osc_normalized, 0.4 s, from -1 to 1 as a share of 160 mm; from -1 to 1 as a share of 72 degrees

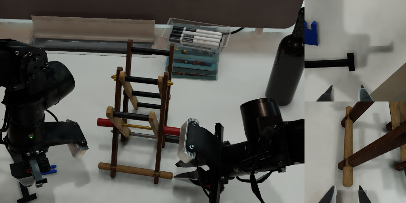R 388 -72 46, 14 81 -57, 99 -8 12, 25. L 335 208 70, -10 18 -98, -85 -53 -1, 26. Camera -28 -56 625, 72 7 -69, 10 -100 0

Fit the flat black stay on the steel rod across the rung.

[0.000, 0.000, 0.000, 0.000, 0.000, 0.000, 0.42, 0.000, -0.008, -0.060, 0.000, 0.000, 0.000, 0.41]
